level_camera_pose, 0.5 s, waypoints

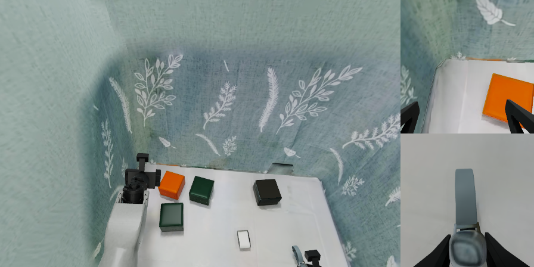R 397 914 116, -1 81 59, 99 -6 10, 34. L -231 741 435, -8 63 77, 99 12 1, 89. Base. Camera 977, 0 75 66, 100 0 0
R599728279499581559599494510034 L442685359492563577599512501089 B500500500

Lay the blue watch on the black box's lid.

R600714278500581559599493510028
